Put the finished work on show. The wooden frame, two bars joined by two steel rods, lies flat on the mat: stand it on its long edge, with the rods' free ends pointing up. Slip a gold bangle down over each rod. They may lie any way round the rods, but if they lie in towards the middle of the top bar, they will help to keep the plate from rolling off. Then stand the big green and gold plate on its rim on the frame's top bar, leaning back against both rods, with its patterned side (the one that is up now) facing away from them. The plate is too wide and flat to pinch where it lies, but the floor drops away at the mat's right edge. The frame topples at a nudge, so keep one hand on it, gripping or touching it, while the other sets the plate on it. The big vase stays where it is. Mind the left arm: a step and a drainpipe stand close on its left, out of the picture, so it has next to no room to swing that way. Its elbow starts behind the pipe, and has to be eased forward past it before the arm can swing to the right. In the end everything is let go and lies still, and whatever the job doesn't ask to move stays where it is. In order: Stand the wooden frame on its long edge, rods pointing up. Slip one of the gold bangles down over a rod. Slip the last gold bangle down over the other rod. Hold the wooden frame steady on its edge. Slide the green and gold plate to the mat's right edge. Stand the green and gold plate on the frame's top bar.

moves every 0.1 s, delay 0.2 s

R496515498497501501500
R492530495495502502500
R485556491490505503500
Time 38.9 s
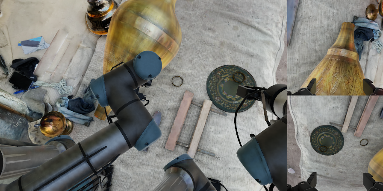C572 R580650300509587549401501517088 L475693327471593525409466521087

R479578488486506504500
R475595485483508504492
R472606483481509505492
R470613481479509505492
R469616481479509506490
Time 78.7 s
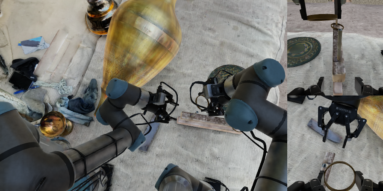C572 R548695300466594504502497600061 L526718299575565484480499402061

R498536488498511501490
R501550494499506500490
R504557497
R505561498
R505554498
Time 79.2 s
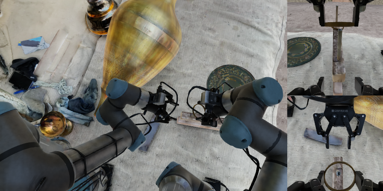C572 R546703295464593506520501598061 L526718299575565484480499402061

R505546498
R504532498
R503520499
R502511499
R501505500
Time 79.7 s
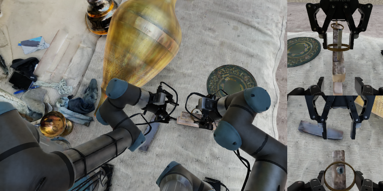C572 R547717295465593506520501598061 L526718299575565484480499402061

R501502500
hold
hold
hold
R501500500500500500526
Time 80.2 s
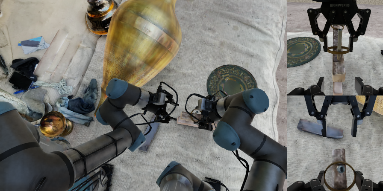C572 R547718295465593506520501598061 L526718299575565484480499402061

R500499500500500500526
R500499500500500500526
R500499500500500500526
R502485499500500500519
R504470499500500500505
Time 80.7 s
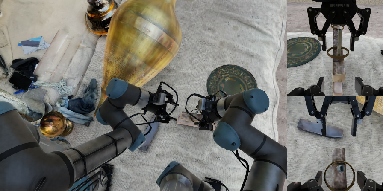C572 R547718295465593506521501598083 L526718299575565484480499402061

R507445499
R510425498
R517431513500501497500
R522443528499503494500
R527484546498505491460
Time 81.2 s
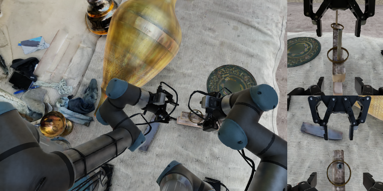C572 R549705295465593506521501598087 L526718299575565484480499402061

R529520559497507488460
R530550568496508487460
R530568573496508486490
R530577575496508485469
R530582576496508485483
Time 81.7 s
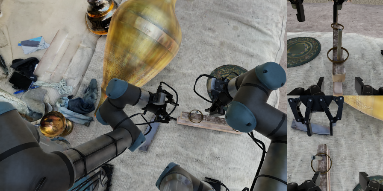C572 R558706310476597505527502596062 L526718299575565484480499402061

R529583578496509485500
R528583579496509485500
R522576584496508486500
R516569589496507487500
R506561580497505490500
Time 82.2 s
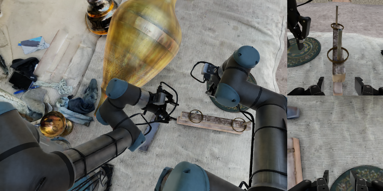C572 R568730333491600502535502594045 L526718299575565484480499402061

R497556570498503494500
R494552548499502496500
R494549530
R496537516
R498525508
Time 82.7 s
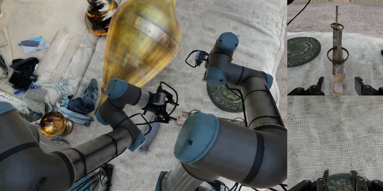C572 R569747354499600499539501592045 L526718299575565484480499402061

R498514504
R499507502
R499504501
R499502501
hold
